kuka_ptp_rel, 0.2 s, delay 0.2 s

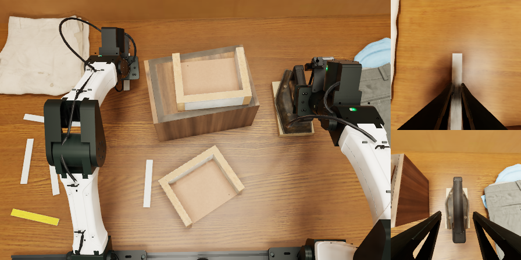R joints -2 85 60 -26 -1 -2, 393 -259 167, 63 0 -78, 1 -100 1, 59. L joints -2 137 101 -24 -3 -3, 566 235 14, 50 2 -86, 3 -100 0, 17. Camera 27 23 907, 35 0 -94, -2 -100 -1

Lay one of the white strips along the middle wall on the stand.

R: GRIP(58.3)
L: PTP_REL {A1 0.07, A2 -3.17, A3 1.66, A4 -3.05, A5 0.19, A6 0.69}
L: GRIP(1.8)
